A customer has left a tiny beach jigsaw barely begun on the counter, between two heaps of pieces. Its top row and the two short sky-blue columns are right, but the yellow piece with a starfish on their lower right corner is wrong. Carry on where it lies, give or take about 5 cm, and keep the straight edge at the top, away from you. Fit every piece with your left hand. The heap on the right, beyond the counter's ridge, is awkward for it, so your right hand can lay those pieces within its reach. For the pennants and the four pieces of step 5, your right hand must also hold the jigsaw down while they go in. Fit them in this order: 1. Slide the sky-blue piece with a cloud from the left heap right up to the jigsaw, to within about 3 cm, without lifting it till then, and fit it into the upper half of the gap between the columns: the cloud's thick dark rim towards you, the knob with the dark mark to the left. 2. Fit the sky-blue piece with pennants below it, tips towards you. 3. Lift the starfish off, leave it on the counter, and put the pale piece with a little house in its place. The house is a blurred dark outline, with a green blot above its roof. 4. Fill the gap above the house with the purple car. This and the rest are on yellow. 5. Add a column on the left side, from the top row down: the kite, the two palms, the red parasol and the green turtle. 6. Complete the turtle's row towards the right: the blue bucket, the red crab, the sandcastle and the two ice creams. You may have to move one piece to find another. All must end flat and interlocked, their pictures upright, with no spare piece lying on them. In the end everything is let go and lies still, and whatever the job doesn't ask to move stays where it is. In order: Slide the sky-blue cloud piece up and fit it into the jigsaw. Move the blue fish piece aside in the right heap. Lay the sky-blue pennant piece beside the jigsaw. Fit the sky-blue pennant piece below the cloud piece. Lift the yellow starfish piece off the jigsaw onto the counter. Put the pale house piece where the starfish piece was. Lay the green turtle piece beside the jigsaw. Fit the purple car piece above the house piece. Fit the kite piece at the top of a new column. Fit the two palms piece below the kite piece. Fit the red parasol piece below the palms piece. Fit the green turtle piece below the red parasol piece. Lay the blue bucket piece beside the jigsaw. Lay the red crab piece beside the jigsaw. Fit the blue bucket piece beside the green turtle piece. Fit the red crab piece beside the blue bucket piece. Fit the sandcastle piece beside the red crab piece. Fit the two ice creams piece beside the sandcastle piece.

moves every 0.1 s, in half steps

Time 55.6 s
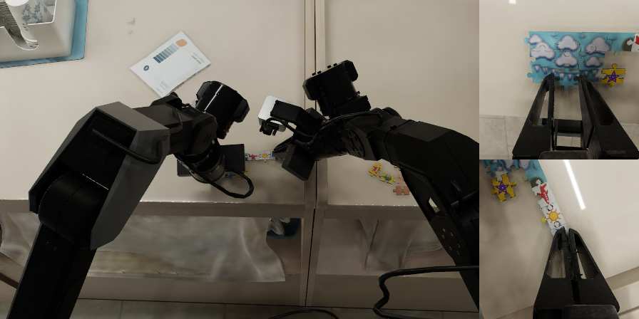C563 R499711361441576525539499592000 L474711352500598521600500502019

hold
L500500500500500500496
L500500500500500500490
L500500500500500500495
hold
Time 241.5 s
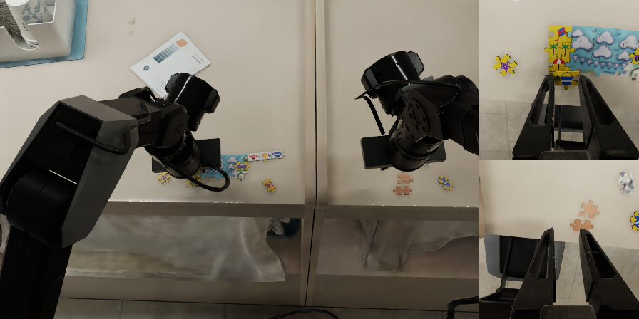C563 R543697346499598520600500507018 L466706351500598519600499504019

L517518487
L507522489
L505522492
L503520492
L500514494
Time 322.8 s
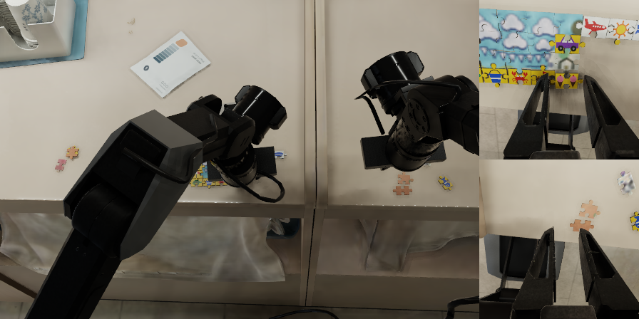C563 R543697346499598520600500507018 L486711349499598520600500506027

L500500502500500500514
hold
L500500500500500500496
L500500500500500500490
L500500500500500500494
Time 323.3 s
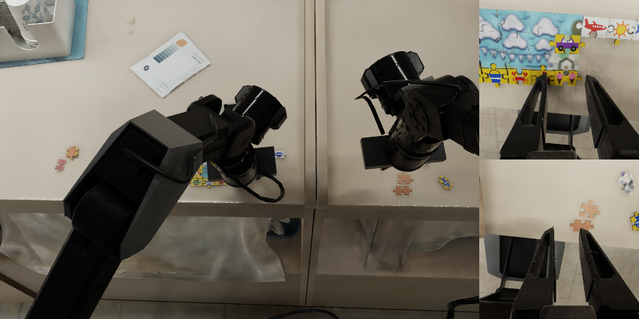C563 R543697346499598520600500507018 L486711349499598520600500506030

hold
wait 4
L502492502
L504484504
L500490504500500500479
L498496506500500498479
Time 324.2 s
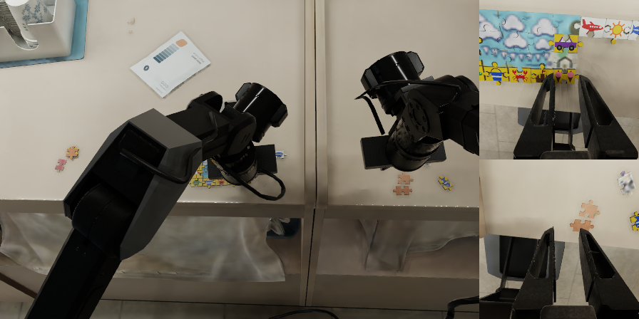C563 R543697346499598520600500507018 L486709349499598519600500506018

L496506502500500500491
L496512502
L496514502
L496516500
L496514500
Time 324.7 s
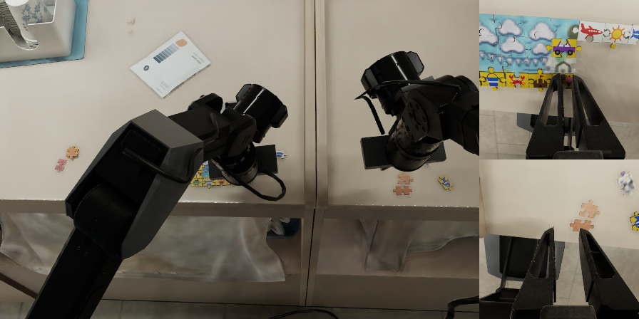C563 R543697346499598520600500507018 L486711350499598520600499506007

L496510500
L498498502
L500488504
L499478486500500500527
L502472472500500500527
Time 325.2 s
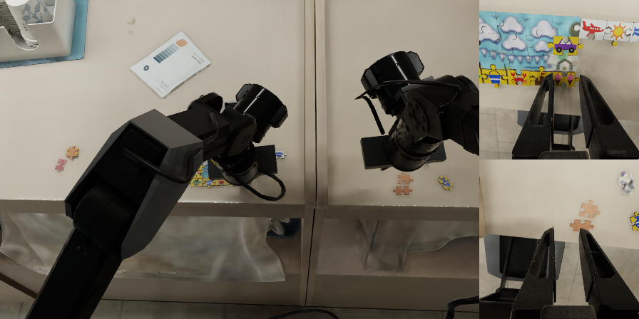C563 R543697346499598520600500507018 L486710349499598519600500507026

L502476476500500500514
L505488490
L498498496
hold
hold
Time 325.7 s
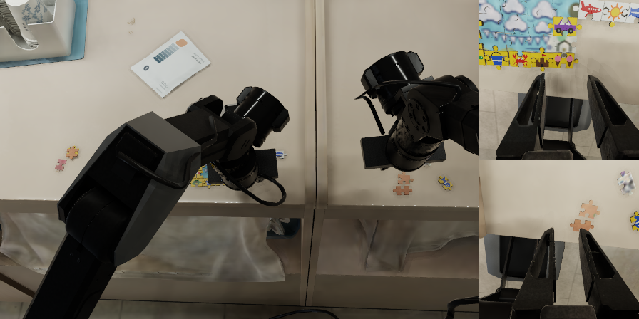C563 R543697346499598520600500507018 L486707346499598520600500506033

hold
hold
L485482513500502500540
L468466524500504500540
L454452533500502498532
L453446537502502498513
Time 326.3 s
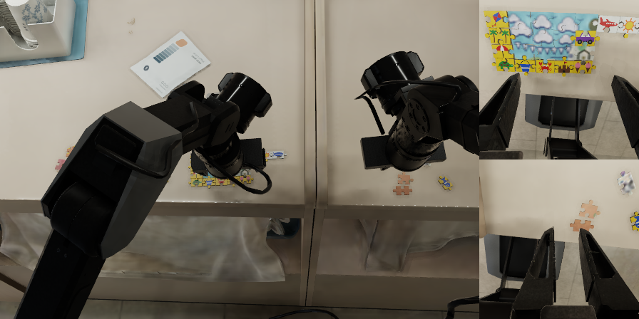C563 R543697346499598520600500507018 L480702350498598519600501504077

L472466522
L491486509
hold
hold
hold
hold
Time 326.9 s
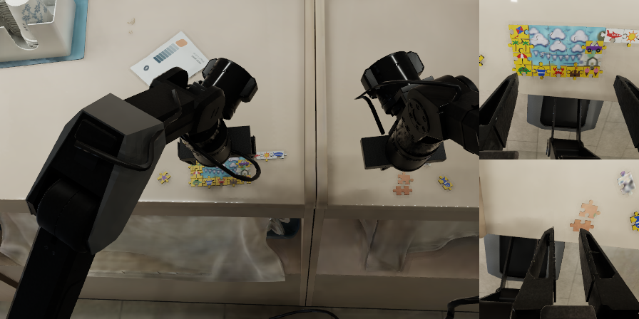C563 R543697346499598520600500507018 L477699352499598520600500504079

hold
hold
hold
hold
hold
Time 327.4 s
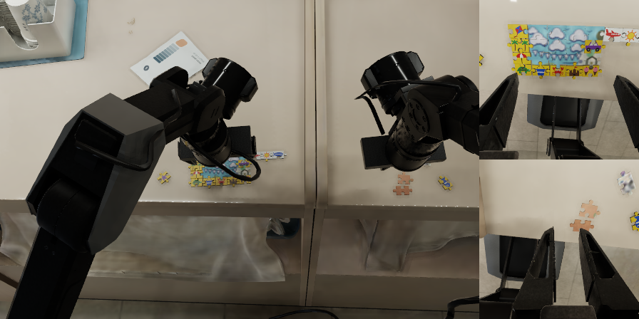C563 R543697346499598520600500507018 L477699352499598520600500503079

hold
hold
hold
hold
hold
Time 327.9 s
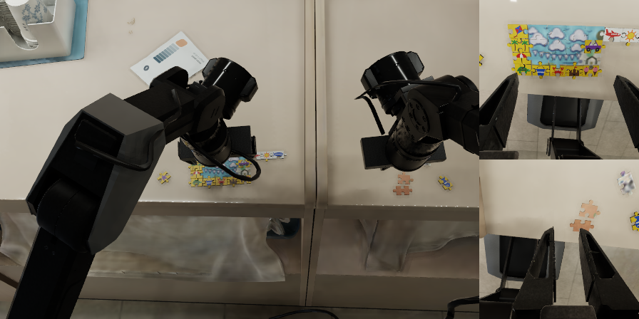C563 R543697346499598520600500507018 L477699352499598520600500503079

hold
hold
hold
hold
hold
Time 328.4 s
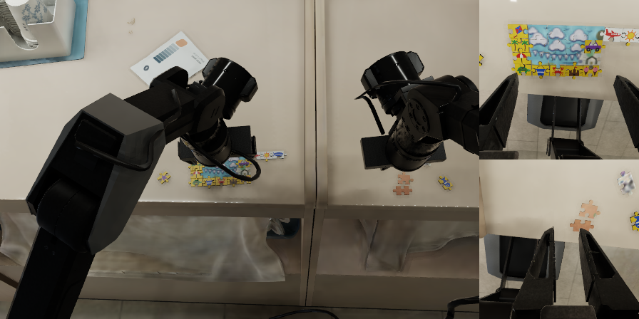C563 R543697346499598520600500507018 L477699352499598520600500503079

done
